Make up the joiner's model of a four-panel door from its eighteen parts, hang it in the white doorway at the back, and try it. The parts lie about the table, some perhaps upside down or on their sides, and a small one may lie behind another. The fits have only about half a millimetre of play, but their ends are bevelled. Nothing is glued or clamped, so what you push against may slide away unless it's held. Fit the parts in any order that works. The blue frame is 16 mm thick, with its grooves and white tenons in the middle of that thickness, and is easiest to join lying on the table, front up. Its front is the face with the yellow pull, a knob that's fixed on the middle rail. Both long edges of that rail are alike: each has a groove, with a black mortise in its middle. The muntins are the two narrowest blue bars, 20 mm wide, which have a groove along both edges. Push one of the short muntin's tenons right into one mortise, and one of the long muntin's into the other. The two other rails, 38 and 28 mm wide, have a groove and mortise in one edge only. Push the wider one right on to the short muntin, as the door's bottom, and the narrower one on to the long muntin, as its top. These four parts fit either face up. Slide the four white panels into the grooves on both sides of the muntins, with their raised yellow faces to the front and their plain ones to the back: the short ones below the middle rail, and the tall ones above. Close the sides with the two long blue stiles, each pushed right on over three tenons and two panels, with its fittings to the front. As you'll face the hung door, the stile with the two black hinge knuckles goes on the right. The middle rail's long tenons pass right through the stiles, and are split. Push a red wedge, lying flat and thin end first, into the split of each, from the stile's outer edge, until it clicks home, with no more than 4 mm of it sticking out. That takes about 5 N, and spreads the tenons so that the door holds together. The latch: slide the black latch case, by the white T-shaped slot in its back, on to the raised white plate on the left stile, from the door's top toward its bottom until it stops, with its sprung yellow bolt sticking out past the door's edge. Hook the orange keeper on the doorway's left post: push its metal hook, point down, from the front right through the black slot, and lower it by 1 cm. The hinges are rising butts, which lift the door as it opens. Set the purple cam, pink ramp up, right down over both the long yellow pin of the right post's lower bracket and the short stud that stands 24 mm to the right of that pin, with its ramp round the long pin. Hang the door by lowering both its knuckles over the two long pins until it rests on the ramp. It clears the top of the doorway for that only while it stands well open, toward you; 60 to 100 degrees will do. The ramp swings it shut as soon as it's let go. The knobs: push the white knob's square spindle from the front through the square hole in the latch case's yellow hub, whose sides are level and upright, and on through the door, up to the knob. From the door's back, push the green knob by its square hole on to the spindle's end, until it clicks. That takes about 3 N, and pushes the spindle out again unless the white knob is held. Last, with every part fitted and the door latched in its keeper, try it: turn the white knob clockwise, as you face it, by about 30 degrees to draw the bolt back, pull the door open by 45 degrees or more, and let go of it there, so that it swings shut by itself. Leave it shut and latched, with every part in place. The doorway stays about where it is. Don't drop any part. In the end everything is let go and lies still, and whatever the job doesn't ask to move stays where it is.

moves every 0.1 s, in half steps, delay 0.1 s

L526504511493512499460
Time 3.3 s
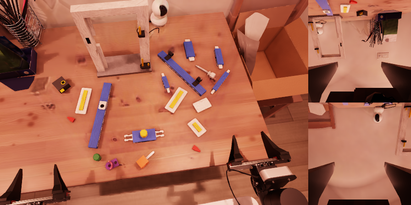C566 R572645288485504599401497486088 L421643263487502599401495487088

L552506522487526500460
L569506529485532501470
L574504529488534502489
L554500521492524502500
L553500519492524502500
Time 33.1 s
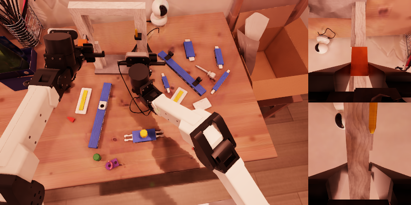C566 R490650376500504600400500500036 L441636362501551586400501500028

L498500501
L498502501
L499504503
L499504503
L499506503
L500506504
L502506504
L502506504
L500506504
L499504503
L499504503
L500506504
L500506504
L500506504
L500502500
L501498497503500501500
L500498496
L499498494504502503500
L501498493
L501498493
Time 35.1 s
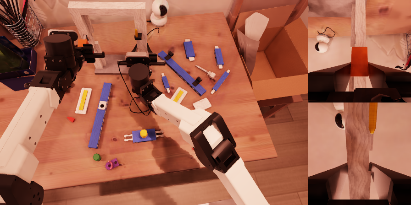C566 R490650376500504600400500500036 L440636362501549587400501500028

L501498493
L501498493
L501500493
L501498493
L501498493
L501500493
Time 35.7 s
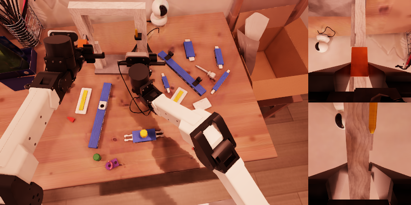C566 R490650376500504600400500500036 L440636362501548588400501501028

L501500493
L502498495
L496496497
L494494501498498501500
L496492500
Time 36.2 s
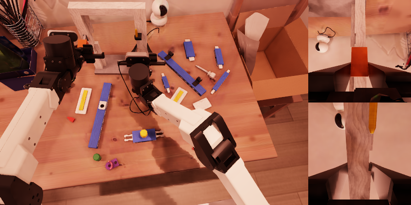C566 R490650376500504600400500500036 L440636362501548587400501501028

L496490500
L496488500
L496486500
L496486502
L496488502
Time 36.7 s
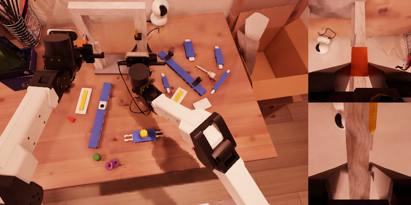C566 R490650376500504600400500500036 L440636362501550587400501501028

L496486505
L496486505
L496486505
L496488505
L496488505
L496488505
L497488504
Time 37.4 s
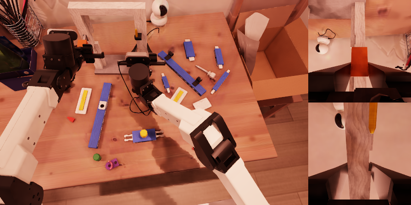C566 R490650376500504600400500500036 L440636362501551586400500501028

L498490505
L500490504
L499492503
hold
hold
